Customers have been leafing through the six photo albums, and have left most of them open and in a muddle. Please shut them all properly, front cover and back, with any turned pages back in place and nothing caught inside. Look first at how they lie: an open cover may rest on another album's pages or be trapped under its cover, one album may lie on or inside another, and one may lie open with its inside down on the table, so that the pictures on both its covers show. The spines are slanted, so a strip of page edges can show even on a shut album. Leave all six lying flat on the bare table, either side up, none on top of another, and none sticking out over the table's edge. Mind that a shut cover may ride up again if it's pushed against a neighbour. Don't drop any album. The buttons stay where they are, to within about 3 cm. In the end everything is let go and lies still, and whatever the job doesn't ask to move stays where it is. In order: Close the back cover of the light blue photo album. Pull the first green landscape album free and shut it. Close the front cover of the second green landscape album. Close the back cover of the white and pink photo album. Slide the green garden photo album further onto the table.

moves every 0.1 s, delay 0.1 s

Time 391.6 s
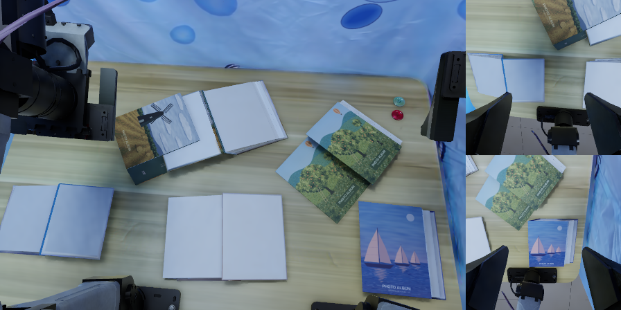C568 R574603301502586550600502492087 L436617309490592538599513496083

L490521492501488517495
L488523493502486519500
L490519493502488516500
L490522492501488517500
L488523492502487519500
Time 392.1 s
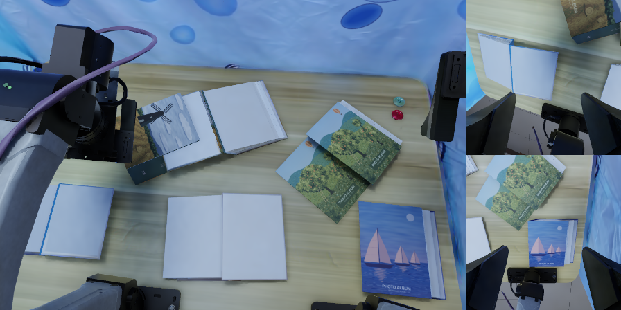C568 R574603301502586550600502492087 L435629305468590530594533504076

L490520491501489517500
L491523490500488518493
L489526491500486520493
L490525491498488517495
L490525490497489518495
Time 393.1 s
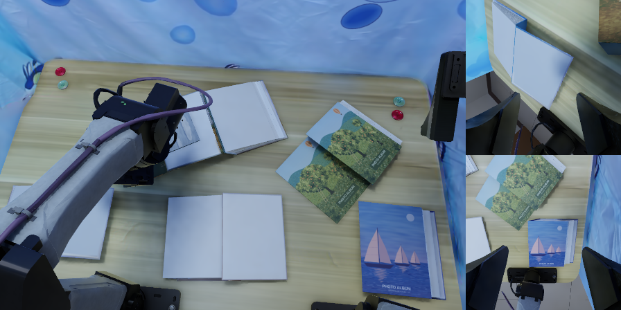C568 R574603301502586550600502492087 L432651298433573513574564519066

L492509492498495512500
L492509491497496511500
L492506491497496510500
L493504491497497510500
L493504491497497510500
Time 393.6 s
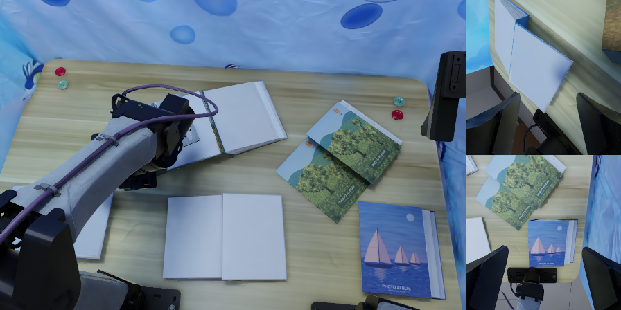C568 R574603301502586550600502492087 L432655298427568509568570523066

L493504490496498510500
L493502491496498509500
L493498492496499508500
L493496492496500506500
L493494492496500506500
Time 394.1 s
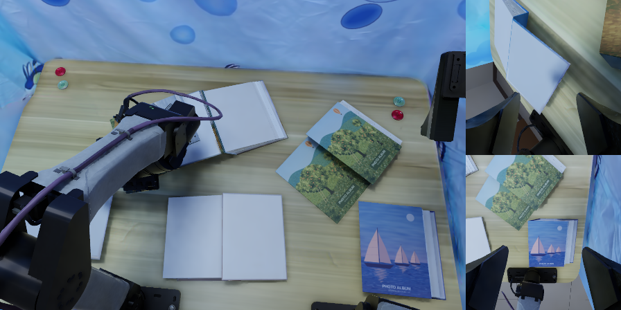C568 R574603301502586550600502492087 L432658297424565507564572525066

L493494492496501506500
L493494492496501506500
L494495492495501505500
L495495492495500504500
L496496494496500503500
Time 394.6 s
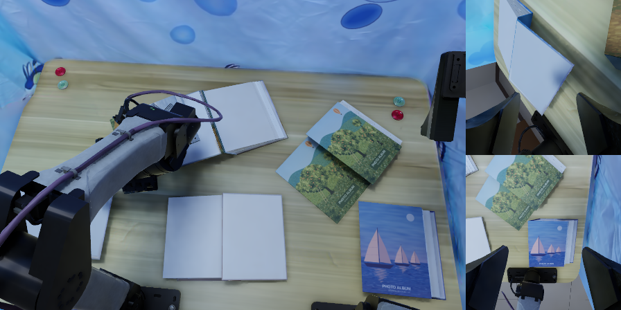C568 R574603301502586550600502492087 L431658296422562507562574525066

L498497495497500502500
L499499497
hold
hold
hold
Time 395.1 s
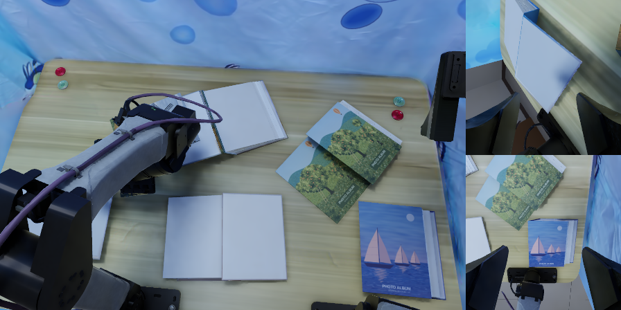C568 R574603301502586550600502492087 L430657295421561505560577522066

hold
L499509500
L497517501
L496524502
L497528507503501498500
L497529510505501497500
L496529511505501497500
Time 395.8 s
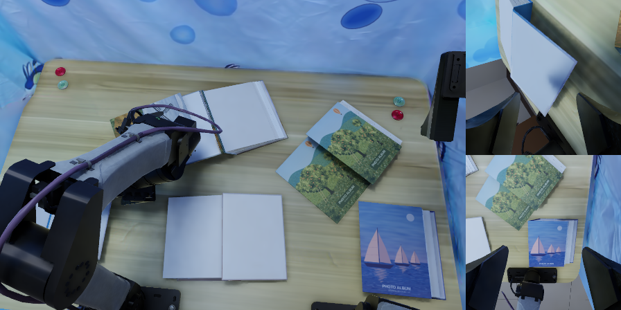C568 R574603301502586550600502492087 L429663292420560503559579519066

L489521512505500498500
L484513513505500498500
L479506514506500498500
L478503514505501498500
L485488515504504494493
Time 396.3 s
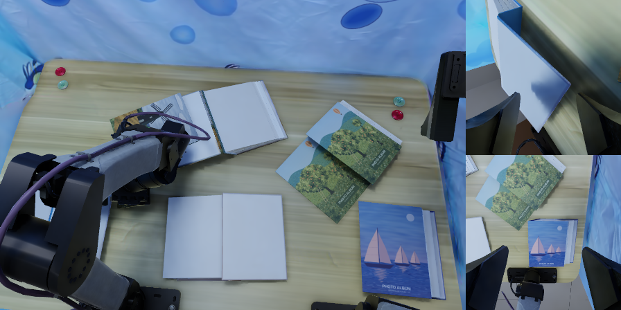C568 R574603301502586550600502492087 L423670292420560501559578519065

L492476514503505490494
L495464515501507485493
L497456515500508481500
L491453514497509479494
L487454511495511479500
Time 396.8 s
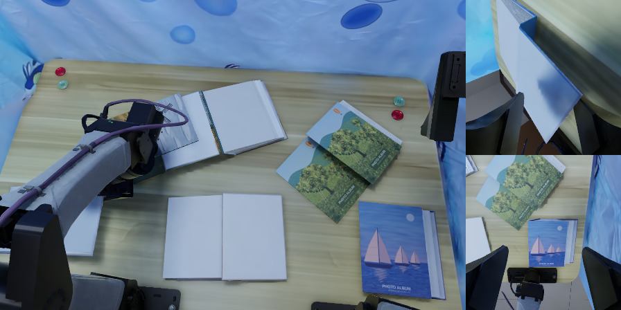C568 R574603301502586550600502492087 L419660295428569505568571517056

L480460508493512479494
L476463508493513478500
L471469510494514477494
L468472512496515477500
L466482514497517476500
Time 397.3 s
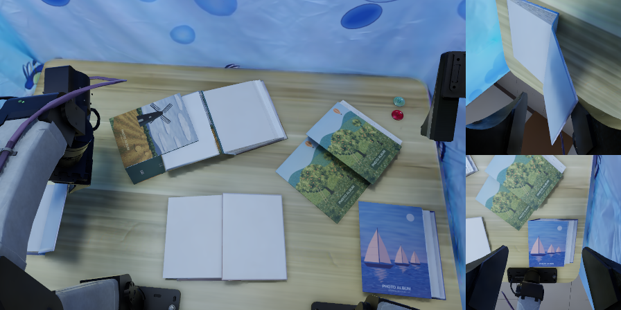C568 R574603301502586550600502492087 L407646295446584500584554507048

L465491515497519474500
L465505516497519473500
L466512516498519473500
L470520516500519473500
L473525516501519474500
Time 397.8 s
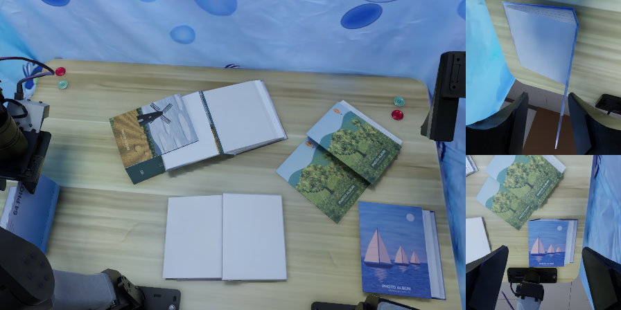C568 R574603301502586550600502492087 L391647295473596493596526492046

L478509516504516480500
L481491517506512487500
L483470517508509493500
L483461515508506496500
L486459510507504496500
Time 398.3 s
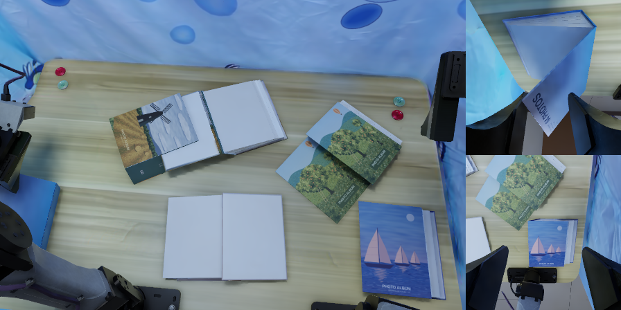C568 R574603301502586550600502492087 L382648297490599492598508480046

L490460506505503496500
L496473504504503495500
L500485504504502495500
L501495503504502495500
L499498506505501497500
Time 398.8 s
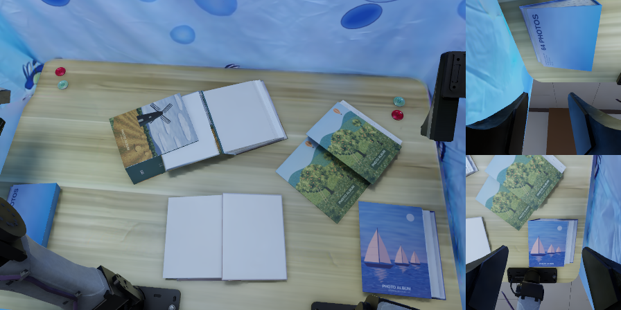C568 R574603301502586550600502492087 L379637297491599492597507478046

L497497508507501498500
L496496510508501499500
L496497509507501500500
L496497508505501500500
L497499506504501501500
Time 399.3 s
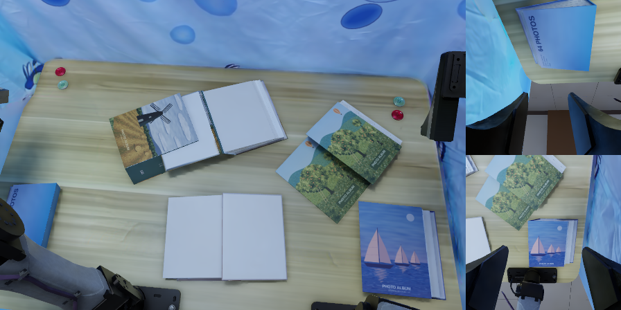C568 R574603301502586550600502492087 L380636298494600494597504478046

L497499505503500501500
L497501503
L497500502
L498500502
hold
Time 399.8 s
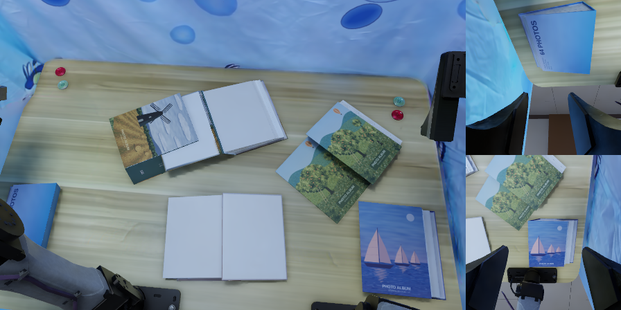C568 R574603301502586550600502492087 L379636299494600497597505477046

hold
hold
hold
R487507501503494497500 L506503505504496496500
R473514501506488494500 L513507510508493491500
R473511501507488493500 L513507510508493491500
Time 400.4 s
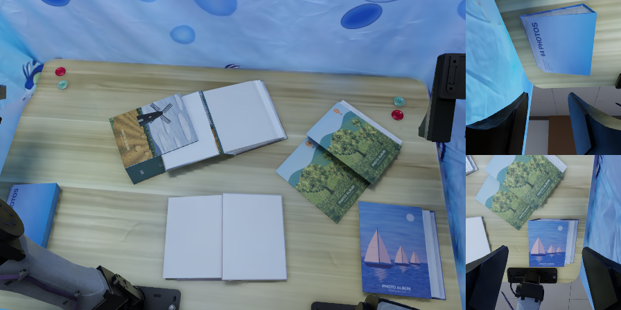C568 R572606301501587549600502495087 L379636300495600499597504478046

R472502503513486491493 L517509511510491488500
R474500507516486489493 L521512513511489485500
R479502506513488490495 L519512510509490487500
R476502508514487490500 L522512511510490485500
R475503510515487489500 L524511513511489484500
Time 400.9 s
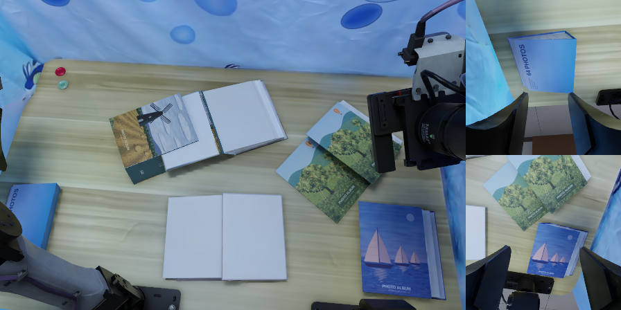C568 R558614300497585553599494516081 L384639304507599511599494487046

R478502508513489490500 L521509511510490486500
R476501508515487490492 L522507513511490486495
R476501510516487490492 L524506515513489485495
R479500508514489492495 L522504512511490488500
R476500509515488492500 L522502513513489487500
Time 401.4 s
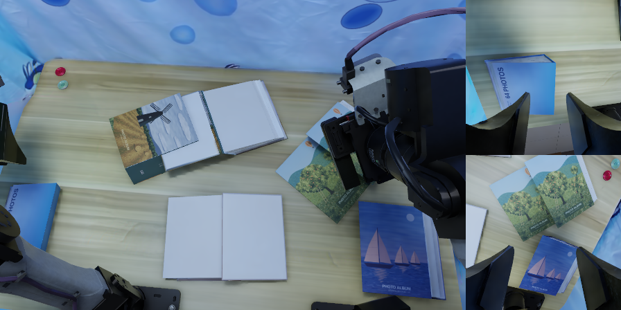C568 R546621300494580559592481535074 L389645309522595523598478497042

R474500511517487491500 L523499515515488487500
R477500508515489492500 L520497513514490489500
R474499509515488493493 L521497515514490488500
R473499512517487493493 L522498518515489486500
R477498510515489494495 L520497514513491488500
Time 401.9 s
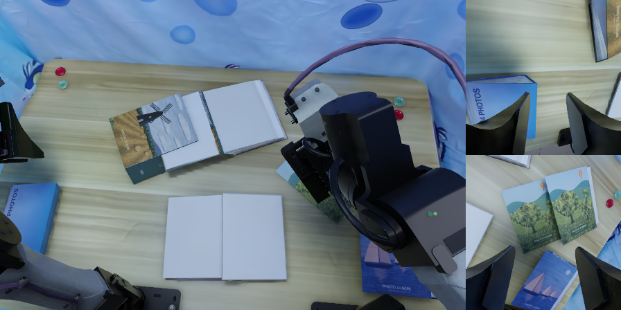C568 R535627301489576565581469550069 L395648313531588537594465505042

R473498509515488494495 L521497515514490487500
R470497511517487493495 L521497518516489486500
R474497509515488494500 L519496515514490488500
R472500510514487494500 L519495517515490487495
R470501512515487494500 L520495519517489487495
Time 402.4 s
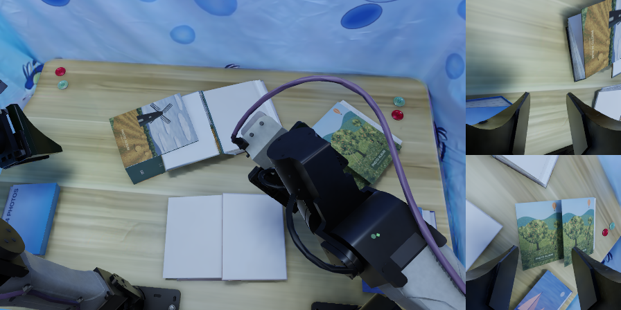C568 R524633300482570569566457561063 L402652317539577550586450510041

R472501511513489495500 L518494516515491489500
R468505510513487493493 L518494517516490488500
R466504511514486493493 L517493521518489487500
R471502509513488495495 L516493517515491488500
R468503509513487494495 L517492519516491487500
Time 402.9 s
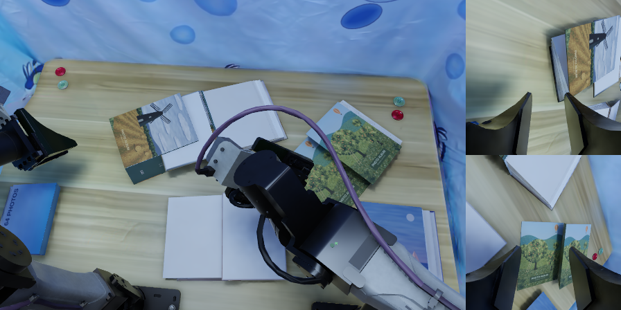C568 R512639301475566571548445568056 L408655321541564565576437514038

R465502511514486494495 L517491522518491487500
R469501510513488495500 L518491517516493489500
R467504508513486495500 L518490519517492489500
R464503509514485495500 L518488523519491489500
R468501508513487496500 L518488519517494490500
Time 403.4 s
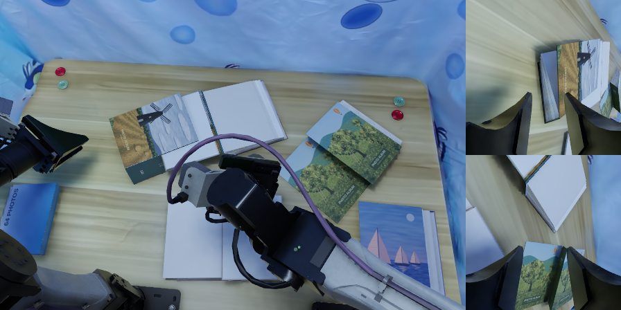C568 R501645302467562571530435570052 L412659325539550577563424517038

R465503507513486495493 L511484516514497494500
R462503507513484495493 L503479514512500499500
R466501507512487496495 L504483508509501500500
R466503506512486496495 L508487504507502500500
R466501505511486497500 L509490502506503500500
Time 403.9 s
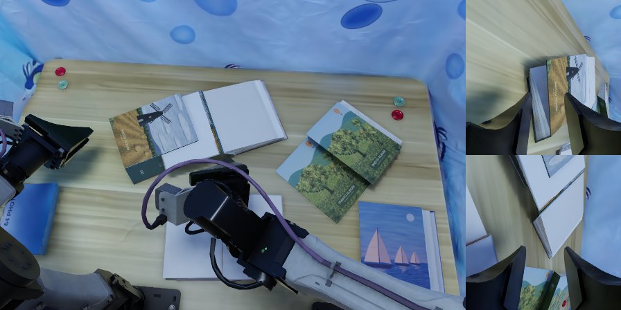C568 R489652303460560570509427568044 L413658329537540584557419513038

R465502504511485497500 L508492500504503500500
R473499502508488499500 L505493500503502501500
R475496502508490500500 L503496500
R477495502507491501500 L502499499
R477499501506491500500 L501502499
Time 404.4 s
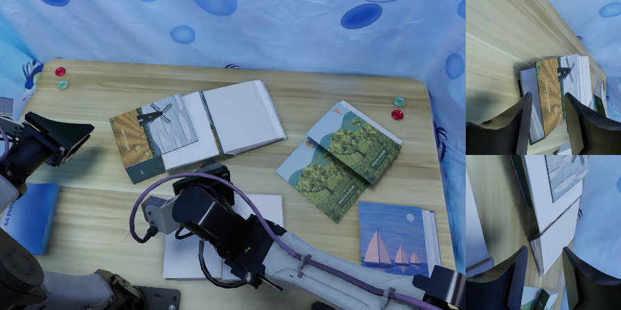C568 R481655304455557569496422562041 L416655329539535585558419508038

R478498501505491500500 L500502499
R480496501505492501500 L500502499
R480494501505493501500
R479493501505493502500
R479493501505493502500
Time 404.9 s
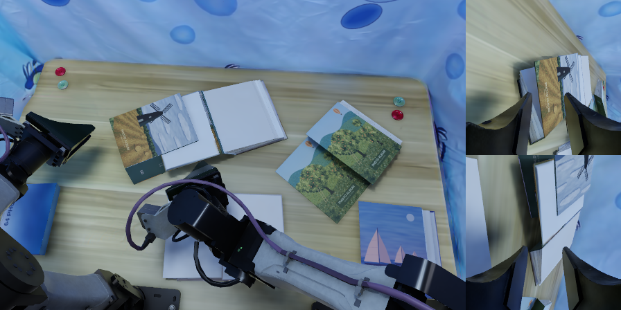C568 R478658304452558566487421560041 L416655329539535585558419507038

R480491502505494503500
R482489502505495504500
R484487502504496504500
R486487502503497504500
R487488501503498504500
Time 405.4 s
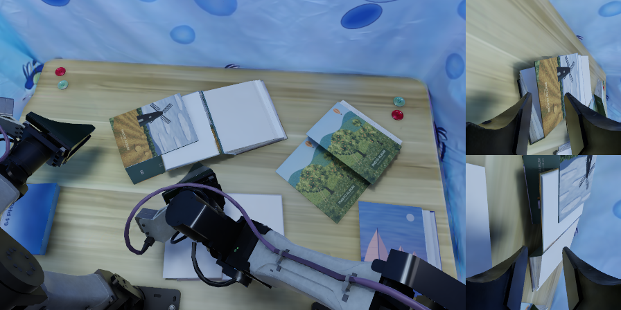C568 R476659304451557566483420557041 L416655329539535585558419507038

R487488501503498504500
R488488502503498504500
R491490503502499504500
R495494502
R498498501
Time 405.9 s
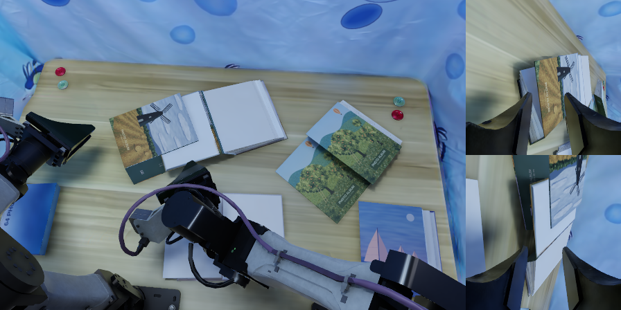C568 R472657305447554566485418555041 L416655329539535585558419507038

hold
hold
hold
R499512503499500498500 L502511501
R497523506498499497500 L504521502
R495532508497498496500 L507528505
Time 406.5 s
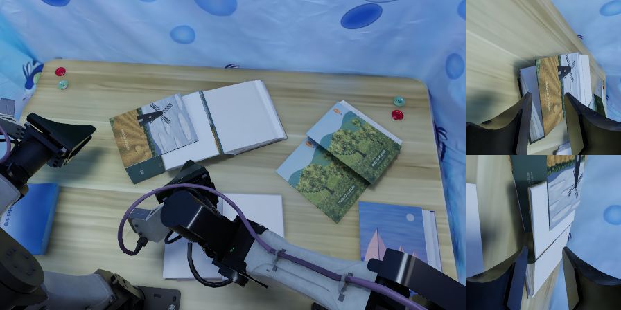C568 R472658305447554566485418555041 L417656329539536585557419508038

R495532510497498496500 L507530508
R494520516498499498500 L510521512
R493509522 L511510514503498502500
R493500525 L513502517504498502500
R494499525 L513500516504498501500
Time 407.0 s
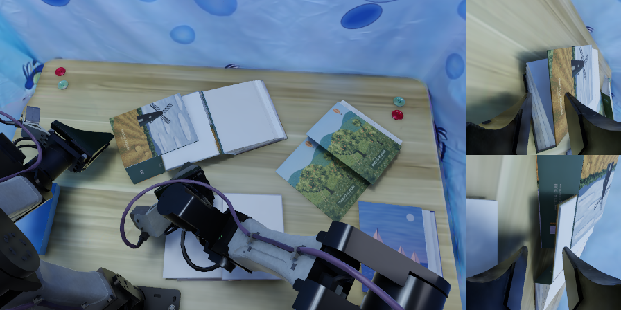C568 R469669309449559562480421558041 L423665329540538583557419509038

R497501517 L507499513503497501500
R498503514 L505498512503497501500
R499504512 L504499512502497501500
R499503514 L506498512502498501500
R501503513 L505498511503498501500
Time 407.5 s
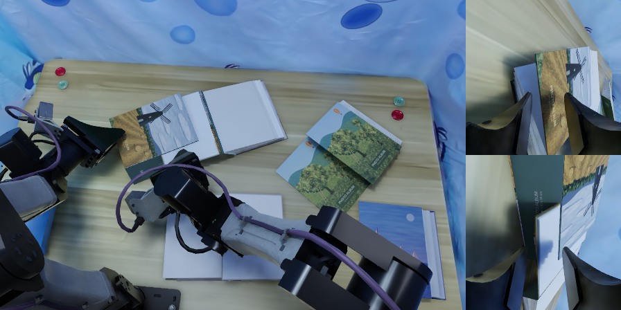C568 R466668316448558563481420557041 L428666332540537584558419509038

R504505507499500498486 L499496508503498501488
R505507501499500498486 L495493505502498500488
R506508499499500498492 L494493505502498500492
R507507498499500498490 L494491505503498501490
R507507497499500498490 L494489504503499501491
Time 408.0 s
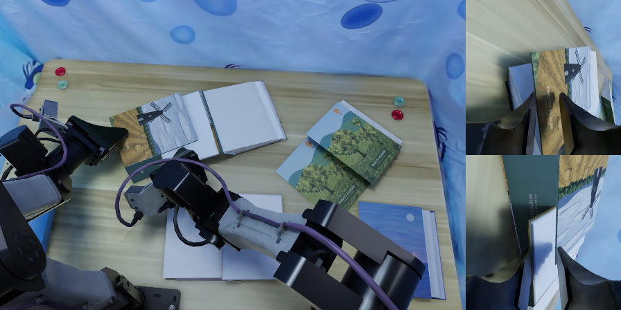C568 R465668318447558562481420557026 L430666333540538584558419509024

R507507497499500498485 L494488504503499500487
R508507497500501498490 L494489504502499500490
R508507498500501498482 L495491504502499500482
R509507498499501498482 L495492504502500501482
R509507498499501498483 L495493504502500502483
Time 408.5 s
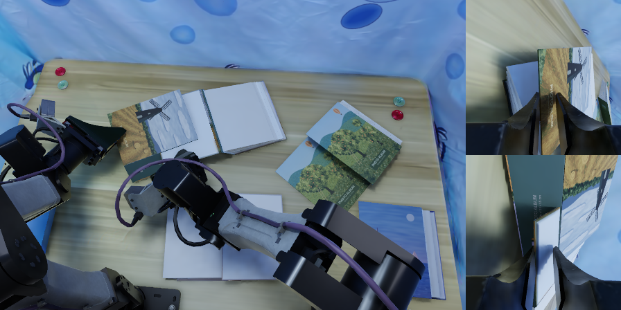C568 R465668318447558562481420557019 L430664333539537584557418510018

R509508498 L495494504
R508508497 L495494505503500502490
R507507497 L495494505503500502490
R507507497498500497490 L495495505503500502490
R507507497498501497490 L495496504503500502490
